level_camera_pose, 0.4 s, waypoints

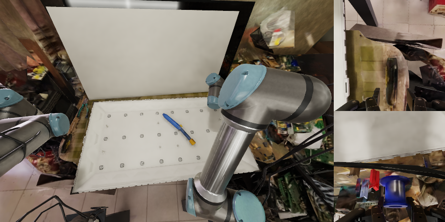R 541 654 536, 84 54 -9, 11 -1 99, 40. L -501 672 274, 0 100 0, -100 0 -7, 48. Camera 751, 6 82 57, 100 -7 0
R635664384584554491511499599040 L375668318500600500400500493048

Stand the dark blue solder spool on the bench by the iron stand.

R636664384584553490511500599000 L375668319500600500400500493048
